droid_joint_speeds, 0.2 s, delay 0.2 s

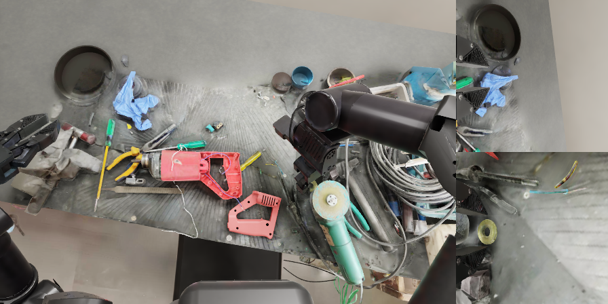R joints 66 -159 -41 -92 -149 68 -29, 306 -209 15, -30 -26 -92, 65 -76 0, 42. L joints 6 34 48 -141 -12 81 -88, 374 439 221, 75 -33 -58, -38 -92 3, 27. Camera 215 24 866, 19 2 -98, 9 -100 0

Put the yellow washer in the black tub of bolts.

[0.01, 0.02, 0.00, -0.03, 0.01, -0.02, -0.01, 0.59, 0.00, 0.00, 0.00, 0.00, 0.00, 0.00, 0.00, 0.74]
